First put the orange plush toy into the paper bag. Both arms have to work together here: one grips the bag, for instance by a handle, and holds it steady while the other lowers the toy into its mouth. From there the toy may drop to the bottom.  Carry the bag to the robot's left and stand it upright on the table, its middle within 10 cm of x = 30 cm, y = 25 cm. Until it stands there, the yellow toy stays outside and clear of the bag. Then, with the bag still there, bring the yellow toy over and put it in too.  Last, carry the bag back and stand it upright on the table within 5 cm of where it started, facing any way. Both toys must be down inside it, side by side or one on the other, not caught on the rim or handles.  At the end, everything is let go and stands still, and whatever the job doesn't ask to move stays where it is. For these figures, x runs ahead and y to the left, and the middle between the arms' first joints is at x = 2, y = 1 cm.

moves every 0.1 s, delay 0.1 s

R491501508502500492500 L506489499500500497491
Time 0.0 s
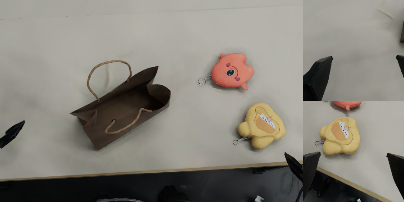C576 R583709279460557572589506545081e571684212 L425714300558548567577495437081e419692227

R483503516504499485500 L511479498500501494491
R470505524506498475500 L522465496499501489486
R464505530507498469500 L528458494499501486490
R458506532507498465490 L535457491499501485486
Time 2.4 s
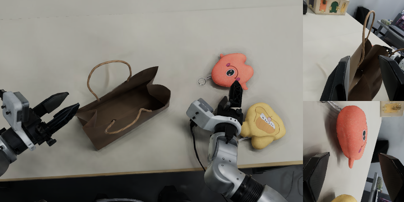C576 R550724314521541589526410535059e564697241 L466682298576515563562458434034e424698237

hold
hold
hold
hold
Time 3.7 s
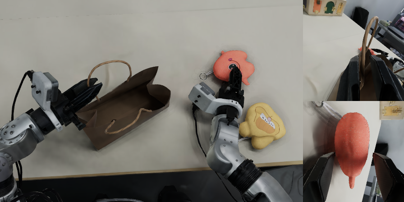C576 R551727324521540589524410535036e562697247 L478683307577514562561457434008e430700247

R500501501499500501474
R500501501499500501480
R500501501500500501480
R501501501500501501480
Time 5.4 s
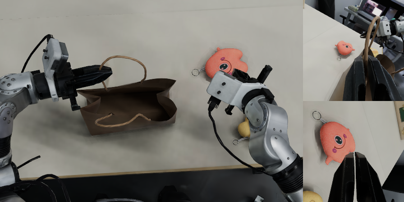C576 R547702318479568570539440570000e573676245 L484680311597513522526457413004e429687261

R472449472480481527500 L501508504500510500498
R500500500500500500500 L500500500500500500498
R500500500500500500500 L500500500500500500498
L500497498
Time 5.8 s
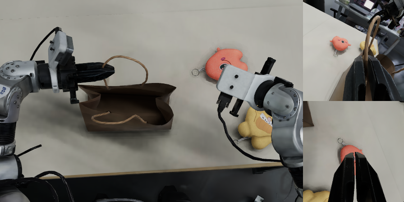C576 R541691313457571556538458583000e574669246 L485683312598515513518456412004e431684264

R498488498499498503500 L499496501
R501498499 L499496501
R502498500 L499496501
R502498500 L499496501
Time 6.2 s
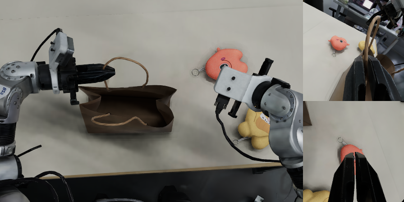C576 R540690312457571555536458583000e574670246 L485683312598515512517455412004e431684264

R505510502505504496514 L499496501
R508523503510506490508 L499496501
R508536503517508484523 L499496500
R509539505523510480517 L499497500
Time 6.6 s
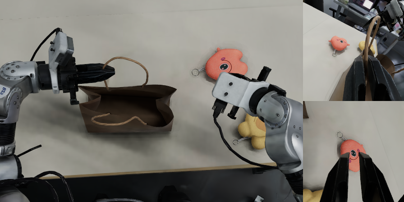C576 R542697312464571560538452579012e574672243 L485683312598515512517456412004e431684264

R510542506525511478532
R511543506525511477523
R510540507522509479523
R508536507519508481512
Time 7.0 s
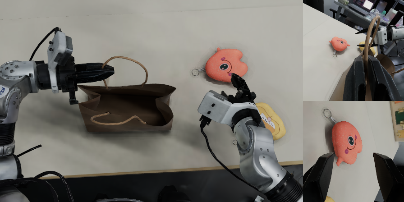C576 R546713314489557582533424557049e573683239 L485682312598514512517456412004e431683264

R506528508514506484506
R505522507510504487500
R502511504506501492500
R500506501502500496500
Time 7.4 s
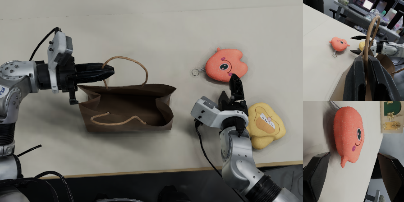C576 R548722317504543590523412541057e569692239 L485682312598514512517456412004e431683264

R496500500
R496500500
R496500499
R496500499
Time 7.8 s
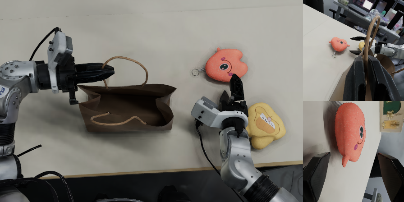C576 R549723317505542591522411540057e568692239 L485682312598514512517456412004e431683264

R496500499
R497500500
hold
hold
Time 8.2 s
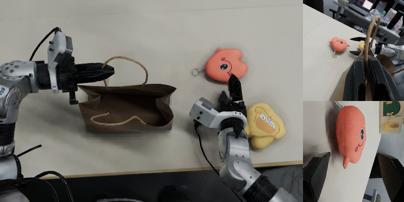C576 R548723317505542591521411540057e568693240 L485682312598514512517456412004e431683264

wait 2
R500506510501504499500
R500514519502508498500
R503516524501508497500
R509512522499506496500
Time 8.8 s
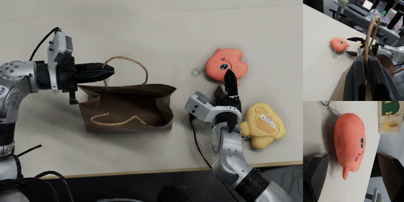C576 R546725322509540591523410537057e564696243 L485682312598514512517456412004e431683264

R508506518499503497500
R504504514
R502503507499500500460
R502503502499500500460
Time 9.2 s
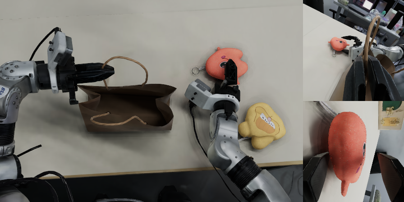C576 R548727328513540591522409536051e561697248 L485682312598514512517456412004e431683264

R500501501500500501460
R500500501500500501475
R500500501500500500478
R500500501500500501478
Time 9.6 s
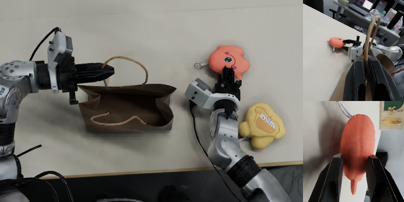C576 R548727328513540591522410537023e561697248 L485682312598514512517456412004e431683264

R500500501500500500478
hold
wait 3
R500489499499498502490
R500479498497497504490
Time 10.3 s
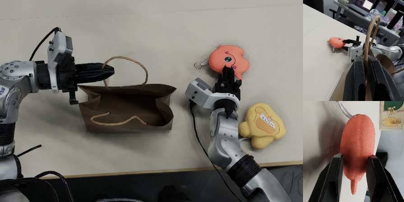C576 R548727328513540591522410537023e562696248 L485682312598514512517456412004e431683264

R498461496493491512490
R497453492488486519490
R491444487485481525490
R484441484484478528490
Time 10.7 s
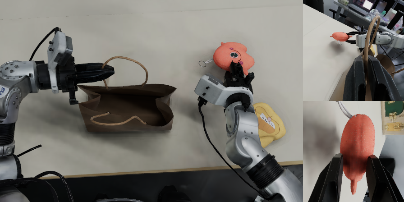C576 R549715326497552586529419550023e568688247 L485682312598514512517456412004e431683264

R479442478483477529490
R479441476484478529490
R478446471483479529490
R477447469484479529490
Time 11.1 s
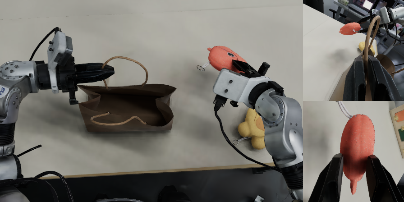C576 R543697319459562566535444575022e574676245 L485682312598514512517456412004e431683264

R473450466483479528490
R470454464483479528490
R464463464481479528490
R461471464480480528490
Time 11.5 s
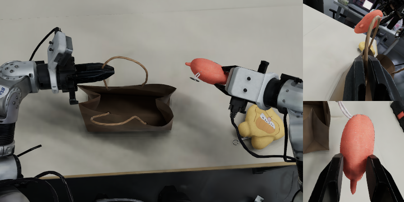C576 R533680307426554539527471592022e573672247 L485682312598514512517456412004e431683264

R458483471482481525490
R459495477483483522490
R465502486488488516490
R472505492491492510490
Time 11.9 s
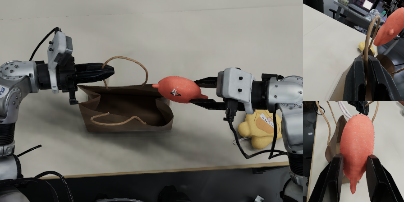C576 R518675298407536511510496599022e571675252 L485682312598514512517456412004e431683264

R485504496495497505490
R493501498498499502490
hold
R500498499
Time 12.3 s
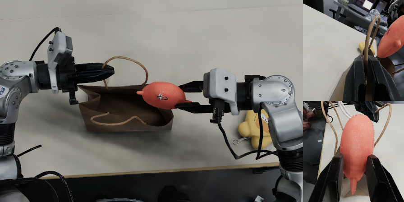C576 R513676297405531506506501600022e569677254 L485682312598514512517456412004e431683264

R501498499
R501498499
hold
hold
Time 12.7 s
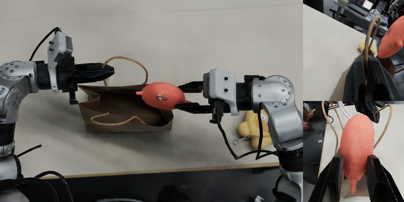C576 R513676296405531505506502600022e569677254 L485682312598514512517456412004e431683264

hold
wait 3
R486500501499499501490
R471501502
R461507502
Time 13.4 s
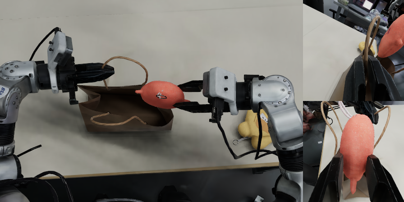C576 R511676297405530506506502600022e569678255 L485682312598514512517456412004e431683264

R460514502498499500490
R468523502
R474529502
R485529502
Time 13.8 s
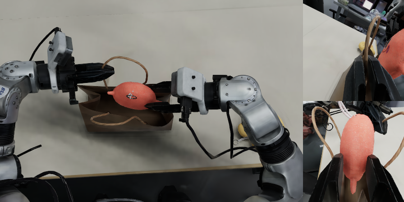C576 R499680297404528504505505600022e564682259 L485682312598514512517456412004e431683264

R492525502
R497515501502499499520
R497507500502499500520
R497501499501499500516
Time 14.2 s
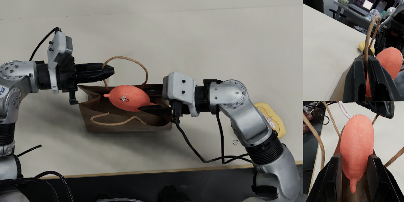C576 R496688298405529505507505600032e562686259 L485682312598514512517456412004e431683264

R497501499
R497501499
R497501499
R498500499
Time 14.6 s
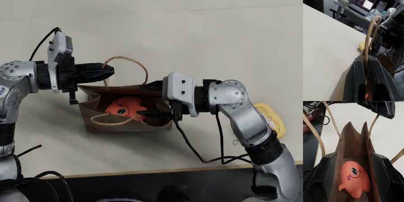C576 R496688298404529504506505600041e562687259 L485682312598514512517456412004e431683264

hold
hold
hold
hold
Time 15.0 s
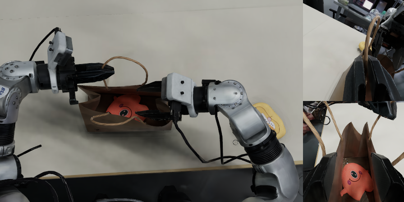C576 R496688298404529504505504600041e562687259 L485682312598514512517456412004e431683264

R512498499
R525497498
R542494498
R551491499
R555492495493509505500 L497492500
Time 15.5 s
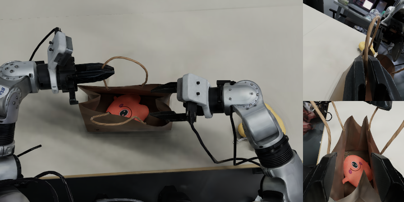C576 R505688297405530503505505600041e566685254 L485682312598514512517456412004e431683264

R557493493484517509500 L494483500500499500498
R555495486478522513500 L479479497500493500498
R553496485478524514500 L467481495500489499498
R552501482478525514509 L456485493500487499498
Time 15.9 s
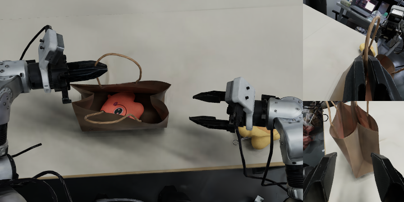C576 R525690294405525517524528593041e572682242 L480678311597515517522456413004e428681262

R551503483479525513509 L454489492500487499498
R550507482479524512510 L452494492500487499498
R549510482478524512506 L451494492501488499498
R549516481477525513508 L450496493502488499498
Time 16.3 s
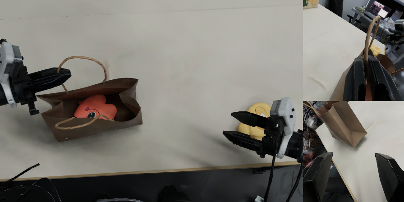C576 R543694287410521539544557570052e575680227 L463676308593516533536455418004e420680252

R548519482477525513506 L449498494502487499498
R548524484477525513509 L451501495502486499498
R547528485476525513506 L454504496502485500498
R546535488474526513505 L463506498502488500498
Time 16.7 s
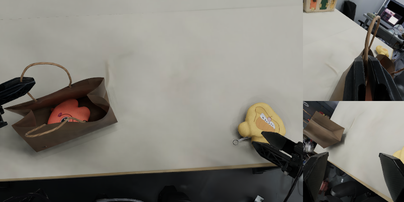C576 R560703282422524558550578536063e574680220 L446677305587515547548455425004e415679243

R544541491473526513500 L471508499502491501498
R537539498475523511500 L481510500502494501498
R531540502476520509500 L487513499501496501498
R522534503480515507500 L492512500
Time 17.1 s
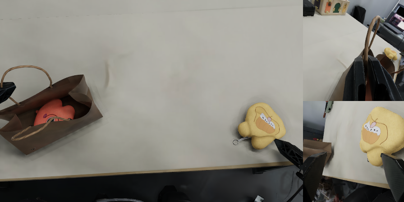C576 R573714282436530571543590500066e574681224 L438680304583513555554456429004e415681238

R516529502482512505500 L494511500
R510518496488507502500 L496508500499499501518
R507511493492504501500 L497507500498499501518
R504506492495502500500 L497505500498499501513
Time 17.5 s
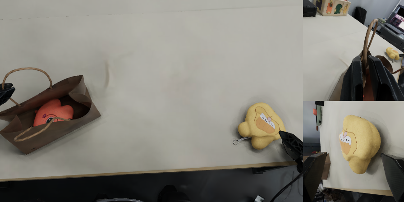C576 R577721285442537573536592482066e574683232 L437682304582512555555457428013e415682237

R503504494496501499500 L497505500
R503503495 L498504500
R503500497 L498504500
R502500497 L498503500
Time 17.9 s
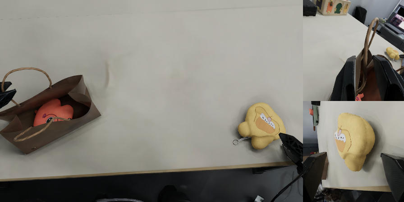C576 R577723284443539572537591479066e574683231 L437683304582513556555457429020e415682237

R501500498 L498503500
L499502500
hold
hold
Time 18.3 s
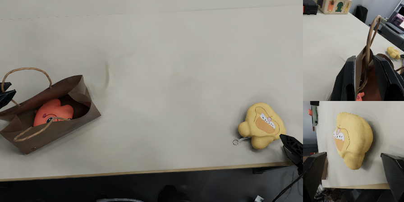C576 R577723283444540572537590478066e574683231 L436683304582514556556456429020e415682237

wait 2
R495506508
R489513517500501501500
R484512521
R484509519
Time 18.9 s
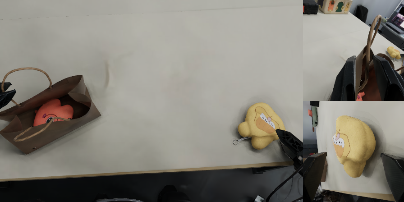C576 R575725287444540572537591479066e573684233 L436683304582514556556456430020e415682237

R487503516
R489503513
R493503506500500500460
R495503502500500500460
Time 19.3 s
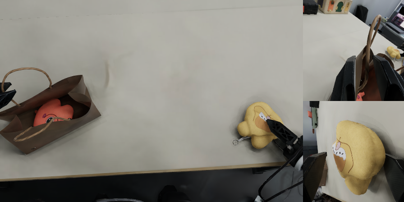C576 R571726292444540573537590478059e572687234 L436683304582514556556456429020e415682237

R497500501501500501460
R498499502501500501466
R498500501500500501467
R498500501500500501467
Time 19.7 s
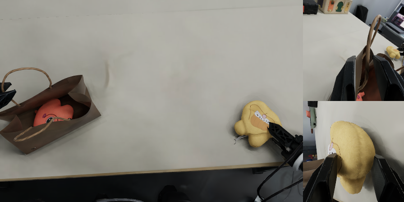C576 R571727292444541573537590478034e572688234 L436683304582514556556456429020e415682237

R499500501500500501467
hold
hold
hold
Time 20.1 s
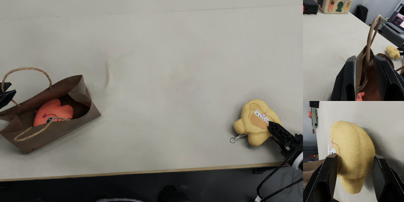C576 R570726293444539573536591478034e572688234 L436683304582514556556456429020e415682237

hold
R498490500501499499490
R497478501
R486457507511491497490
R477440514521484495490
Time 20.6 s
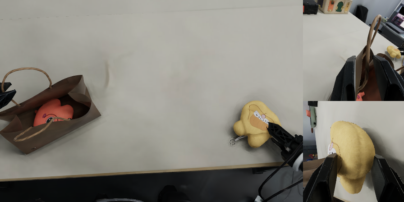C576 R569723292443540572537590479034e572687232 L436683304582514556556456429020e415682237

R464438518526479492490
R455441520528477492490
R448445522530476492490
R444450522530476492490
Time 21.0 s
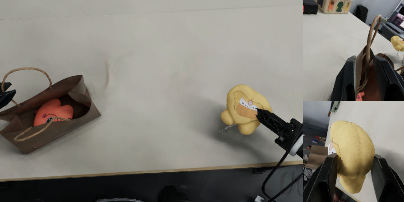C576 R557703299429525565545588516034e573686233 L436683304582514556556456429020e415682237

R440457521529477492490
R438464519528477491490
R436468518527477491490e491500535
R435472517527477490490
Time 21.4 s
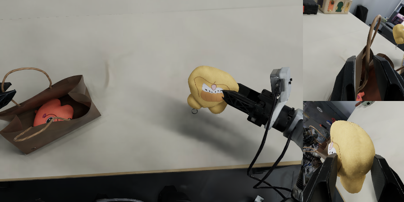C576 R535687306413510548541571558034e570687243 L436683304582514556556456429020e415682237

R432477514528477490490 L500500500500500500490
R431481512528478491490 L500500500500500500490
R429486509527478490490 L500500500500500500484
R429487507528478490490 L500500500500500500490
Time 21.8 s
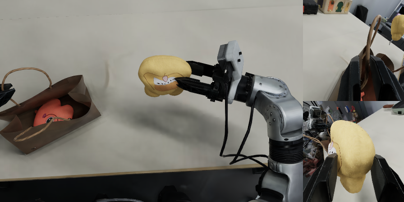C576 R511678310403506524525543587034e563686258 L436683304582514556556456429007e415682237

R428493502528478490490
R429496498529478490490
R436501492526480491490
R443503489524482492490
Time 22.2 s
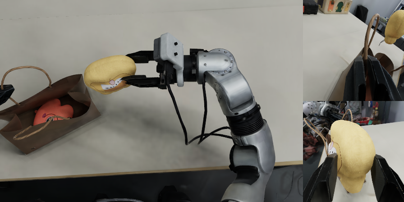C576 R485675310401512499501510599034e550683271 L436683304582514556556456429003e415682237

R457503489516489495490
R466502489510494497490
R482499494506498499490
R490495496504498500490
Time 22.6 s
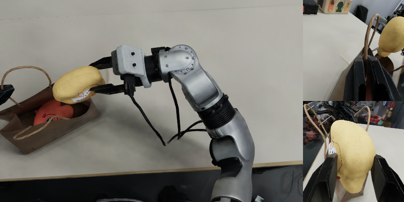C576 R472678306402518489488496599034e542682275 L436683304582514556556456429003e415682237

R495493499503499501490
R495492499503499501490
R495492498503499501490
R496492499503499501490
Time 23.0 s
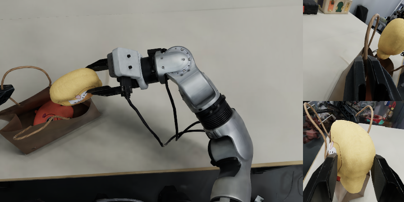C576 R471678305403519488487495599034e541682275 L436683304582514556556456429003e415682237

R497494499
R498496500
R499498500
hold
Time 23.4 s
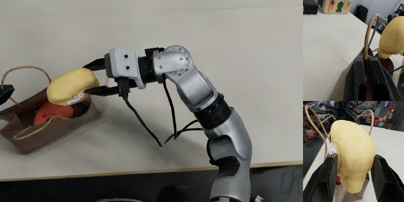C576 R470677305403519488486493599034e540682275 L436683304582514556556456429003e415682237

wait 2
R487498496500501501490 L500501500
R474497491499502502490 L500503500
R466501487 L500503500
R465507487498501501490 L499503500
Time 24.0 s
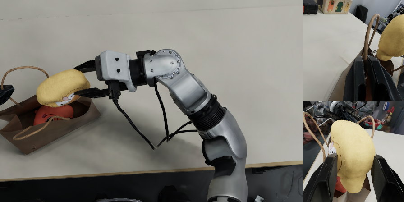C576 R464675303402516489488492599034e537683275 L436683304582514556556456429003e415682237

R470517490 L500503501
R474524493 L499503501
R487527499 L499503501
R494526501 L499503501
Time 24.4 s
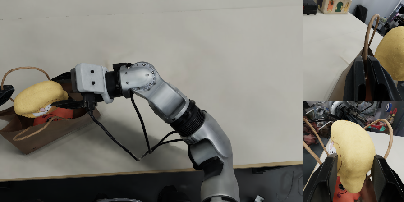C576 R454680299402515489488493599034e532686275 L436683304582514556555457429003e415682237

R499517501500501499520 L500503501
R499509499500500500520 L500502501
R499505497500499500516 L500502501
R499504497
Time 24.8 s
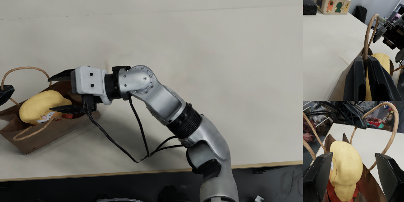C576 R454684301402515491490493599051e531688274 L436683304582513555555457429003e415682237

R500504498
R500505498
R500503498
R500502499
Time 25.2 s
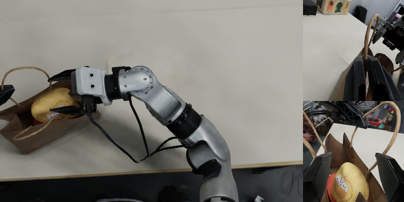C576 R454685300402515491490493599052e531689273 L436683304582513556555457429003e415682237

hold
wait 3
R512498503
R523496506
R539492510
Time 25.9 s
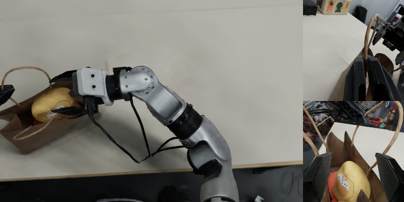C576 R455686300402516490489493599052e533689273 L436683304582513556555457429003e415682237

R548489513
R561488514498508499500 L504491500
R568488512496515496500 L509481500
R575490505495520493505 L528476500
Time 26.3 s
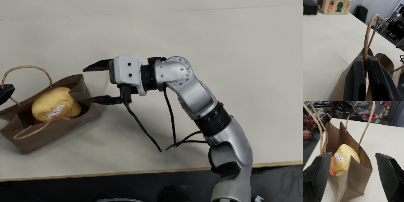C576 R474684306402519496495494600052e544687271 L437683304581514556556456430003e415682238

R572492497495520494505 L545474500
R574494492495521494509 L559477499504503498498
R573495488496521494507 L561483498503502499498
R573496484497521493510 L561490497502502499498
